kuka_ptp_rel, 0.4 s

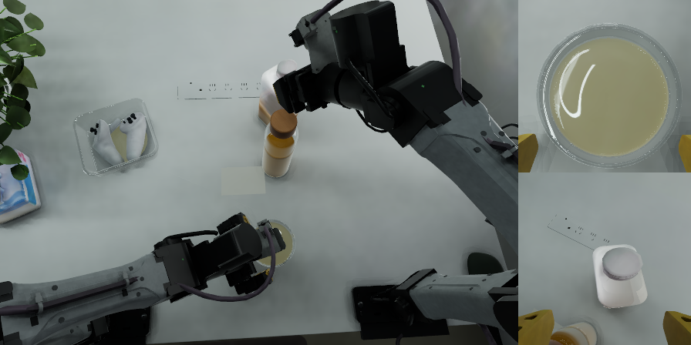R joints 29 89 85 -40 1 0, 385 -98 262, 64 35 -69, 48 -88 0, 70. L joints -69 87 36 -5 0 0, 122 -9 32, 21 -52 -83, -94 -35 -1, 94. Camera 47 5 719, 34 -4 -94, -5 -100 3

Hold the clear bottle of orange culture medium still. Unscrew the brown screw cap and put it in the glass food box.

R: PTP_REL {A1 1.99, A2 -2.58, A3 -1.26, A4 -1.48, A5 2.32, A6 1.55}
R: GRIP(93.9)
L: PTP_REL {A1 0.15, A2 -3.47, A3 -0.36, A4 -3.60, A5 0.13, A6 0.12}
L: GRIP(94.0)
